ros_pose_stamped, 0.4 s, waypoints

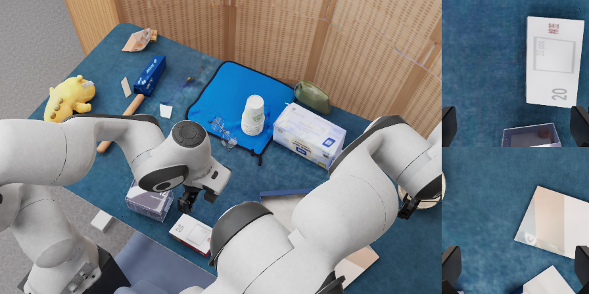R 505 -463 288, 0 -2 -100, -100 3 0, 85. L 291 9 180, 3 0 -100, -100 -4 -3, 85. Camera -118 -309 1319, 43 26 -86, 52 -86 0
right_pose: {position: {x: 0.5050, y: -0.4633, z: 0.2882}, orientation: {x: 0.695, y: -0.719, z: 0.007, w: 0.008}}
right_gripper: {position: 0.0850}
left_pose: {position: {x: 0.2910, y: 0.0091, z: 0.1796}, orientation: {x: -0.721, y: 0.693, z: -0.010, w: 0.010}}
left_gripper: {position: 0.0848}

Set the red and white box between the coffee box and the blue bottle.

right_pose: {position: {x: 0.5050, y: -0.4632, z: 0.2882}, orientation: {x: 0.695, y: -0.719, z: 0.006, w: 0.007}}
left_pose: {position: {x: 0.3329, y: 0.0160, z: 0.2050}, orientation: {x: -0.713, y: 0.701, z: 0.004, w: 0.000}}
left_gripper: {position: 0.0849}
